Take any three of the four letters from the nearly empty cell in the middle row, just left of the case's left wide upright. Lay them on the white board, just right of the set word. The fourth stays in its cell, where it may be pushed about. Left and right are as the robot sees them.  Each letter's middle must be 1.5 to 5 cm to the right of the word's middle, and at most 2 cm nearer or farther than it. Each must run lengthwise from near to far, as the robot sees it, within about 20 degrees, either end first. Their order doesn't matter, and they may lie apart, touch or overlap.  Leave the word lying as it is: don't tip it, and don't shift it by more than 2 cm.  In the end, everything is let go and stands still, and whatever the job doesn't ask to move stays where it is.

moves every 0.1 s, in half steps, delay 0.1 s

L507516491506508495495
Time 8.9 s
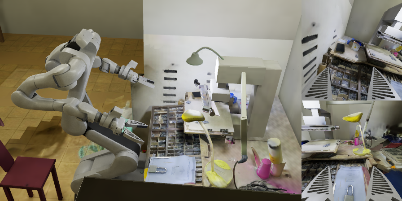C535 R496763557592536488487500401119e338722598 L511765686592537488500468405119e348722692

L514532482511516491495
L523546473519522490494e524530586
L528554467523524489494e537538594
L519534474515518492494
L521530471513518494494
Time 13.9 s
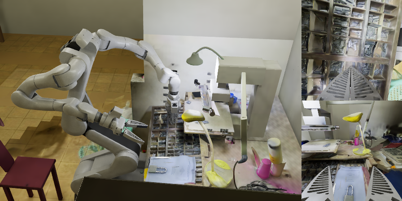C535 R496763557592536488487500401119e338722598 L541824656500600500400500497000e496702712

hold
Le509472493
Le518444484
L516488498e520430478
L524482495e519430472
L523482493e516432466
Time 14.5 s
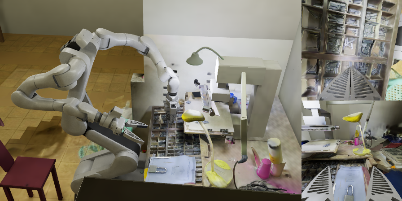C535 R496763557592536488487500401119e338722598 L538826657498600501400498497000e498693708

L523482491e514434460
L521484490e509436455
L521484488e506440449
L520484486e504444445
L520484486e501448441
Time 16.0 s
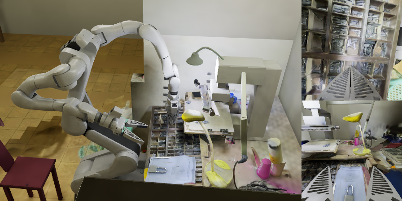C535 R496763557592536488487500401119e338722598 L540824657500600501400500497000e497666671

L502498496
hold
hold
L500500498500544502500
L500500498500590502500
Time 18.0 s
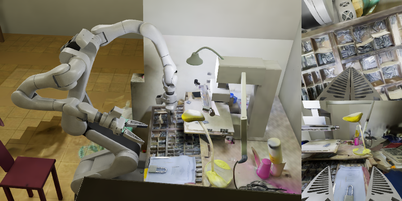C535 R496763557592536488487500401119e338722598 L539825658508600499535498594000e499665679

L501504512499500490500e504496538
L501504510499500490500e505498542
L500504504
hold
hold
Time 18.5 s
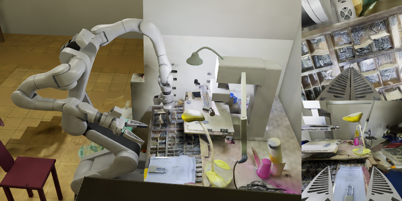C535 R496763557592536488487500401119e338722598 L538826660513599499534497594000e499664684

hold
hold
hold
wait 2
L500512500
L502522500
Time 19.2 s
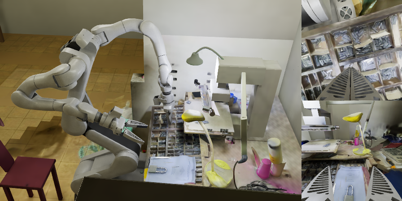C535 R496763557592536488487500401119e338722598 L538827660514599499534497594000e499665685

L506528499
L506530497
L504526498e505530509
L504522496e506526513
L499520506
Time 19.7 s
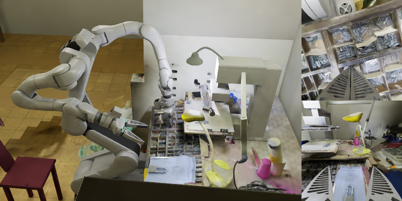C535 R496763557592536488487500401119e338722598 L540833659514599498535497594000e500671684

L496514504
L498508502
L498506500
L498504500
L498504500
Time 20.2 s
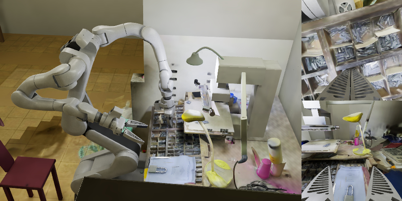C535 R496763557592536488487500401119e338722598 L540836660514599499534496594000e501674685

L500502498500498500500
L502500498498496500500e501506512
L502500498498492500500e502508516
L502502504498488502500
L502502502498484502500
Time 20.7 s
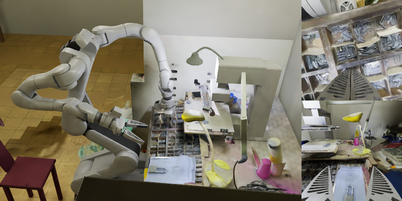C535 R496763557592536488487500401119e338722598 L540836659514599498531497595000e501674687

L500502502498482502500
L500502502498480500500
L502502502498480500500
L502502500498482500500
L500502500496482500500
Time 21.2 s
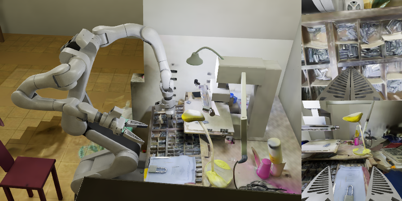C535 R496763557592536488487500401119e338722598 L541836659514599499516499599000e501675689

L500502502496480500500
L500502502498480500500
L500502500498482502500
L500502500498482502500
L500502500496480500500
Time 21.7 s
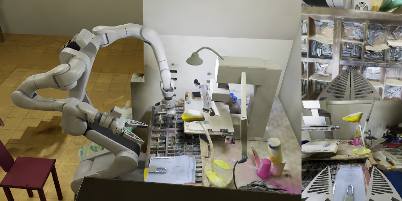C535 R496763557592536488487500401119e338722598 L541836659514599499500501600000e501676691

L500502500496480500500
L500502502498482500500
L500502502498482500500
L500502500498480502500
L500502500498480502500
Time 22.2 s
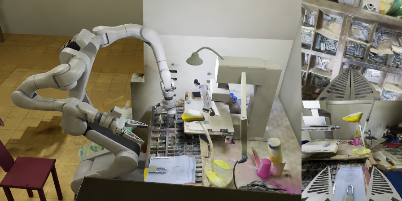C535 R496763557592536488487500401119e338722598 L542835658514599499484504599000e501677693

L500502502496482500500
L500502502496482500500
L498502502498480500500
L498502500498480500500
L498502500498482502500
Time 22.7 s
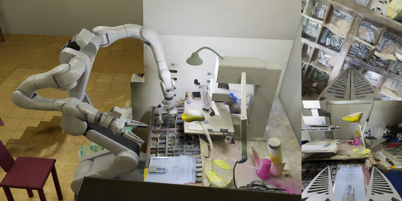C535 R496763557592536488487500401119e338722598 L542835658514599499468506595000e501678695

L496502502496482502500
L498502502496484500500
L498502502498484500500e500498496
L498502500498486502500e501498494
L498500500498492500500
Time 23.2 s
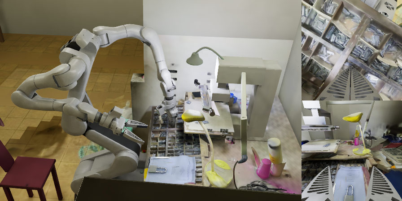C535 R496763557592536488487500401119e338722598 L542835658514599498455508589000e501678696

hold
L498498500
L496494500500502502500
L496490500502506502500
L498492500
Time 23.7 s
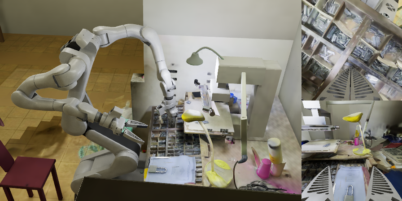C535 R496763557592536488487500401119e338722598 L542835659514599498454508588000e501678696

L500494498
hold
hold
hold
hold
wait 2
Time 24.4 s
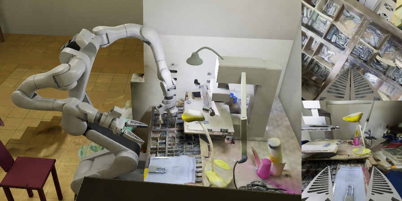C535 R496763557592536488487500401119e338722598 L542834658513599499455507589000e501677696

L496496502502514500500
L496492502504530500500
L500490498504536500500
L504492498504536498500
L506496499504536498500
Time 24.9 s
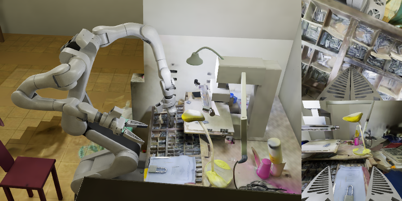C535 R496763557592536488487500401119e338722598 L541833659513599499475504597000e501675694

L504498498504534500500
L502500498504534500500
L502502500504536500500
L502504500504530500500
L504506498502524500500
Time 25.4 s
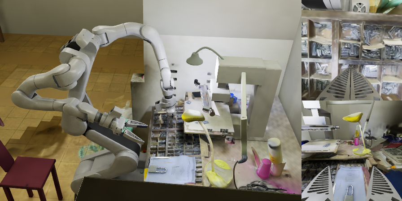C535 R496763557592536488487500401119e338722598 L541833660514599499507500600000e501674690

L504508498500512500500
L502510500
L500510500
L500508500
L500506498
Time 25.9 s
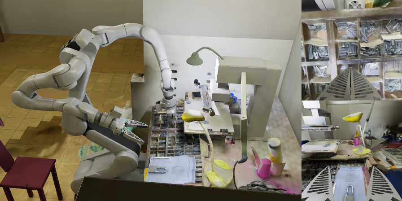C535 R496763557592536488487500401119e338722598 L542835660514599498514500599000e501675688

L500506498
L498506500
L496504500
L496504500
L496502500
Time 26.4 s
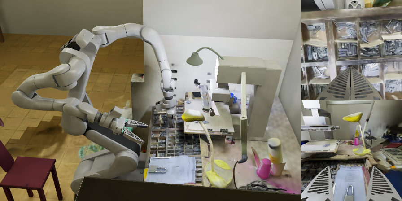C535 R496763557592536488487500401119e338722598 L542835660514599499515499599000e501675688

L496502502
L496502502
L498502502
L498502504
L498502504
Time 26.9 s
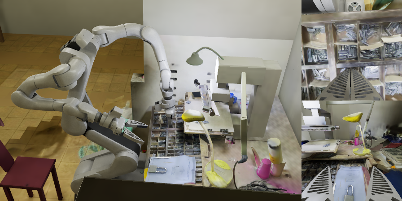C535 R496763557592536488487500401119e338722598 L540836660513599498515500599000e501675689

hold
L500500502
L500498502
L502494502500504500500
L504488500502506498500
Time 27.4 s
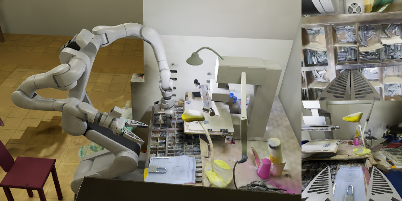C535 R496763557592536488487500401119e338722598 L539836661513599498515500599000e501675689

L507490495500502500500
L513492490498496500500
L511496491
L505498489498496500513
L505498489498494500513
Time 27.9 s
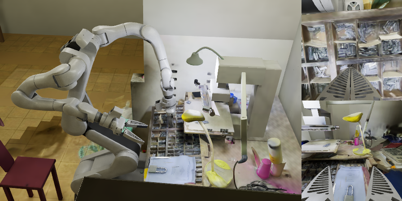C535 R496763557592536488487500401119e338722598 L541834660514599499516499599001e501673689

L507498489498494500510
L505500491
L505502491500494500500
L505502491500494502500
L503502492
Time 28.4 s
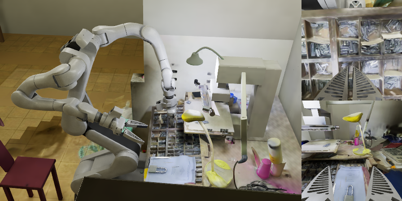C535 R496763557592536488487500401119e338722598 L543833659514599499513499599012e501674688

L499502494
L498502496
L498502496
L498502496
L498502496
L498502496
L498502496
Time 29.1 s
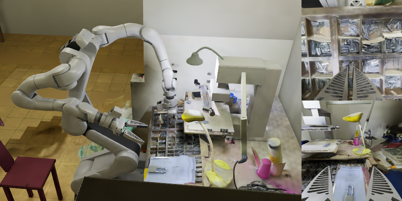C535 R496763557592536488487500401119e338722598 L544833658514599499512499599012e501675687

hold
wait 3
L502504498500504498500
L502508496500506498500
L502510500
L505508506
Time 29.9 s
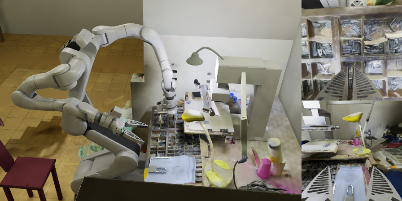C535 R496763557592536488487500401119e338722598 L543834657513599498513500599012e501675687

L505508506
L505508506
L502506504500502500495
L502502502500502500495
L502502500500502500495
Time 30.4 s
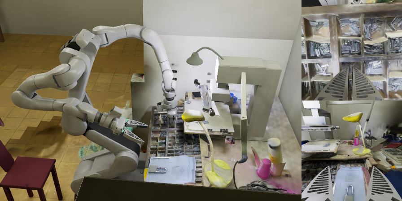C535 R496763557592536488487500401119e338722598 L544836657514599498513500599006e501676687

hold
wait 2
L500496502
L498492502
L498482502
L502472504
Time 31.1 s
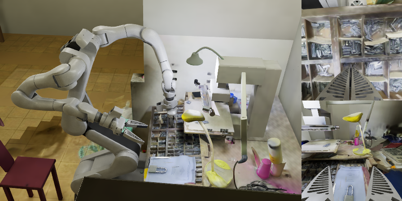C535 R496763557592536488487500401119e338722598 L543835657513599498514500599002e501676687

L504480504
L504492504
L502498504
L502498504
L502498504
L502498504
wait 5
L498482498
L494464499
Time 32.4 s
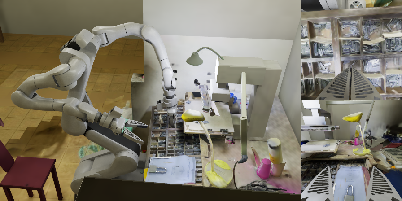C535 R496763557592536488487500401119e338722598 L543832658513599498514500599002e501672688

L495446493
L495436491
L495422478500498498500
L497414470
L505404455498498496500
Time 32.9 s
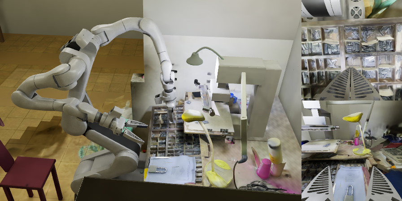C535 R496763557592536488487500401119e338722598 L541817655514599499513499599000e498660690

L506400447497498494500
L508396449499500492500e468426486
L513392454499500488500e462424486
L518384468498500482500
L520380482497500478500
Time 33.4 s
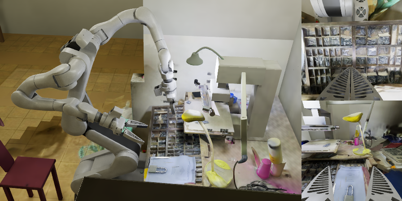C535 R496763557592536488487500401119e338722598 L542792645520598498512499599000e491643690

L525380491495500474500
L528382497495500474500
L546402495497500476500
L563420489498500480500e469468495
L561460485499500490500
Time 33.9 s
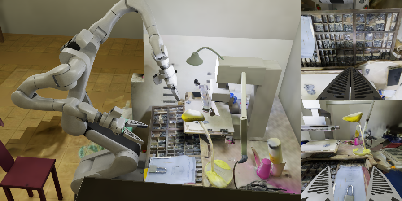C535 R496763557592536488487500401119e338722598 L550765643539592496511500599000e479628695

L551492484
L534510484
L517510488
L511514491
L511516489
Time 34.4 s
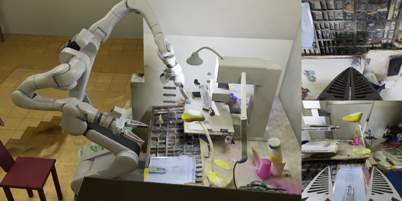C535 R496763557592536488487500401119e338722598 L561762641542590496510499599000e480629691

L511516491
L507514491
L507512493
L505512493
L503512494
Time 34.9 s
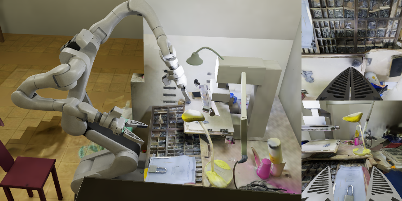C535 R496763557592536488487500401119e338722598 L564765640542591496510500600000e483631689

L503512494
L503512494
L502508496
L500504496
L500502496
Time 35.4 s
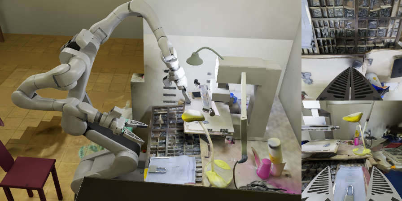C535 R496763557592536488487500401119e338722598 L565767639542591496510500599000e484632689

L500502496
L500502496
L500502496
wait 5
L490488503
L480474504
L465468512
L451472516
L444490521500500500500
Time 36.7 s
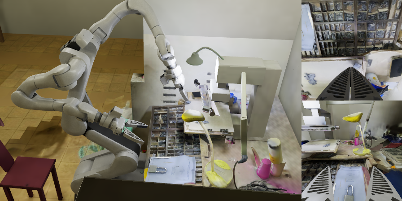C535 R496763557592536488487500401119e338722598 L559764640541591495512499599000e481629691

L438506525500500502500
L462506516
L481526506501502506500
L480552504503504512500
L472560505504504514500
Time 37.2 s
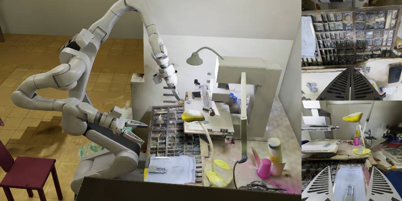C535 R496763557592536488487500401119e338722598 L548767643538592495514499599000e479627694

L478564503504506514500
L486572502506506515500
L486578502506506517500e536546460
L488552501503506512500
L487550510503506510500
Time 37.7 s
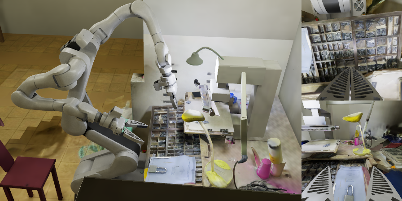C535 R496763557592536488487500401119e338722598 L544783642526597497520498598000e486636688

L488564516503506510500
L484576520506508513500
L487550514503506510500
L487546526503506506500
L486554538502506504500
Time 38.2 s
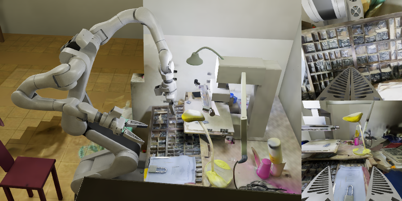C535 R496763557592536488487500401119e338722598 L542797645518598498526498596000e492645685

L483562544503508506500
L491538525500504504500
L493538527500502504500
L492552535502506502500
L488552538502506502500
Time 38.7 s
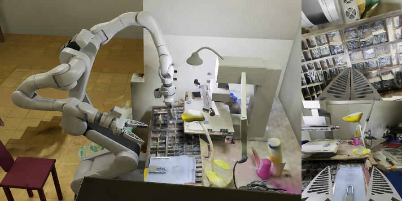C535 R496763557592536488487500401119e338722598 L539809653515599498532497595000e495652686

L498556520
L503562512
L503546508
L502538504
L508538503
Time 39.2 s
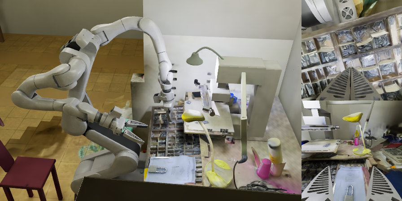C535 R496763557592536488487500401119e338722598 L538821657514599498534497594000e498661686

L506536503
L504522502
L504518502e505522507
L506518501e505522509
L501518506
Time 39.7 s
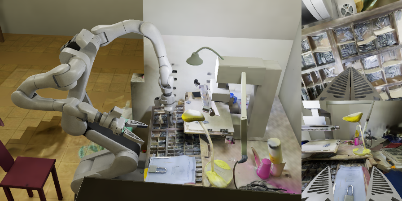C535 R496763557592536488487500401119e338722598 L540828657515599498535497594000e500667685

L501516506
L502512504
L502510500
L502512500
L502512500
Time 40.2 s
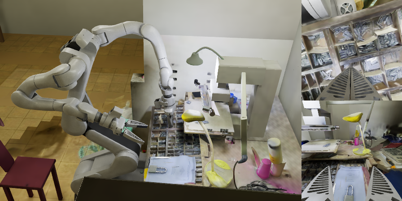C535 R496763557592536488487500401119e338722598 L540831658514599498534497594000e500670685

L500508500
hold
hold
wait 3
L504506500
L506512499
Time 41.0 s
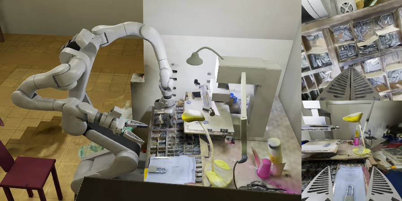C535 R496763557592536488487500401119e338722598 L540833658514599498534497594000e500671685

L504512500
L500512500
L500508500
L502506500
L502504500
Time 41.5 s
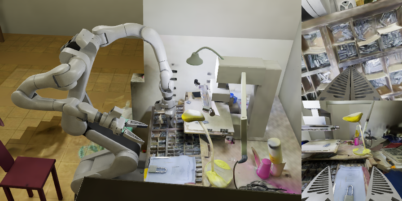C535 R496763557592536488487500401119e338722598 L541835658514599498534497594000e501674684

hold
L500502500
L502502500
L504500500
L504500502
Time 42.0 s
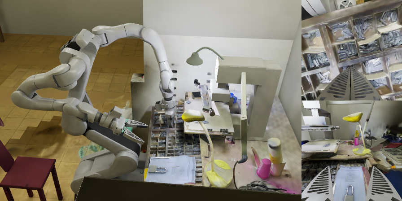C535 R496763557592536488487500401119e338722598 L541835657515599498534497594000e501674683

L504500502
L504500502
L504500502
L502500502
L500498502
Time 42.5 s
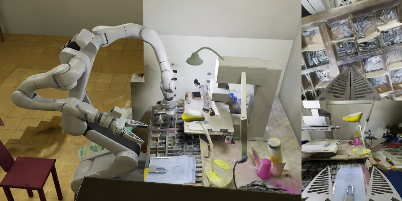C535 R496763557592536488487500401119e338722598 L543835657515599498534497594000e501675683

hold
L498494502502506502500e501498508
L498488502502510502500
L491492511
L489494511
L493496509500502500500
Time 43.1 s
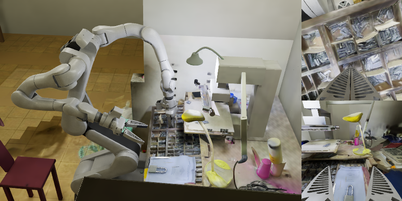C535 R496763557592536488487500401119e338722598 L542834657514599498538497592000e501674684

L499498510
L495498511502502500500
L495498509
L497498508
L497500510500502500500
